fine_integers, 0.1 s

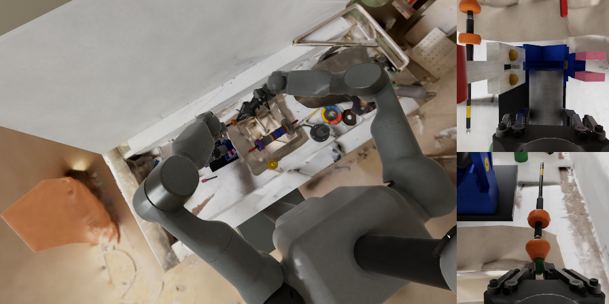R 557 -57 23, 1 64 -77, 100 -3 -1, 13. L 440 149 109, -16 3 -99, -99 4 17, 48. Camera 264 182 1069, 16 -9 -98, -52 -85 0
55702,-5726,2343,-18520,-17957,-6589,1281,44021,14905,10897,20969,-21929,-2026,4787

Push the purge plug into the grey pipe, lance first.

56057,-6987,4624,-18522,-17967,-6657,0,44020,14904,10897,20986,-21936,-2031,3728
